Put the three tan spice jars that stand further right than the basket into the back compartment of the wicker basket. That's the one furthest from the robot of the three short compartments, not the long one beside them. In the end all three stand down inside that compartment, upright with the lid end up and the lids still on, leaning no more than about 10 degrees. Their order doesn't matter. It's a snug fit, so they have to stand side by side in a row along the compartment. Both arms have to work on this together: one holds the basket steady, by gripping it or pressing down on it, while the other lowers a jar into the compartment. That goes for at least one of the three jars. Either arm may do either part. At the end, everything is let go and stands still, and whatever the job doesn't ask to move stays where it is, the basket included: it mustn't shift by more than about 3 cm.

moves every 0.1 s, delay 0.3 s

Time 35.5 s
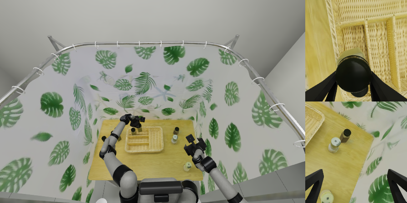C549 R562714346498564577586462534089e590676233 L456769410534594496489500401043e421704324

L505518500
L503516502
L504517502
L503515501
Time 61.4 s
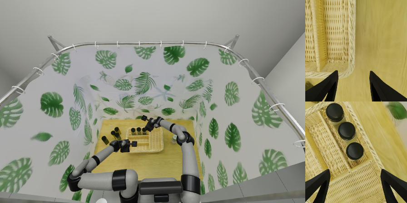C549 R479761405454586523544499590070e540673331 L439777357524597503504502400044e398681285

R504504496 L504500497
R504504496 L503500499
R504504497 L502499499
R504504496 L502499499
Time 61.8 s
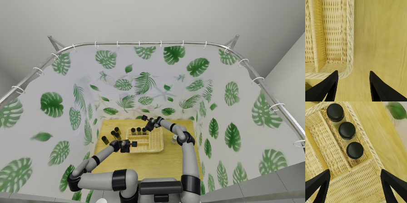C549 R480761405454586523543499590070e541673331 L440777356524597501504500400044e398681285

R504504496
R504504497
R504504497
R504504496
R504504496
R504504497
R504504496
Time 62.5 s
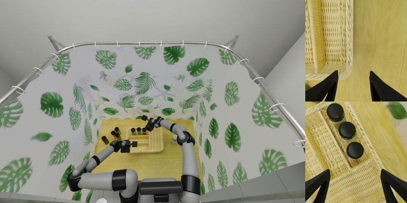C549 R480761405454586523543499590070e541673331 L440777356525597501504500400044e398681285

R504504497
R504504497
R504504497
R503504496
R504504496
R502502497
R502502497
R502502498
R502502498
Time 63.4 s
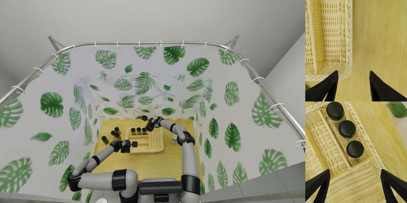C549 R480761404454586523544499590070e541673331 L441777355525597501504500400044e398681285

R502502498
R502502498
R502502498
R502502498
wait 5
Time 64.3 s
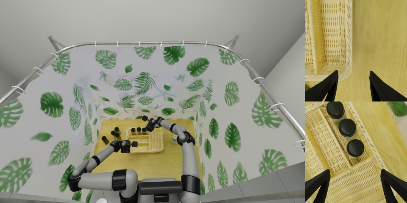C549 R481762404454586522544500590070e541673331 L441777355525597501504500400044e398681285

hold
hold
hold
hold
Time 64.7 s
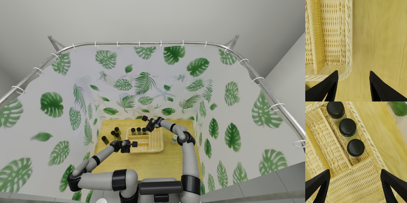C549 R481762404454586522544500590070e541673331 L441777355525597501504500400044e398681285

hold
hold
hold
hold
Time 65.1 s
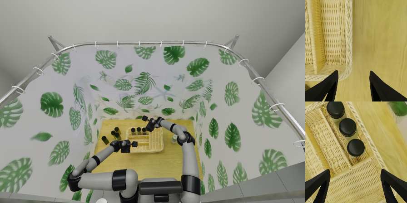C549 R481762404454586522544500590070e541673331 L441777355525597501504500400044e398681285

hold
hold
hold
hold
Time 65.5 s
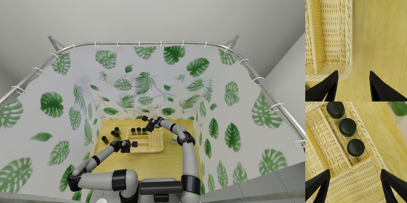C549 R481762404454586522544500590070e541673331 L441777355525597501504500400044e398681285

done
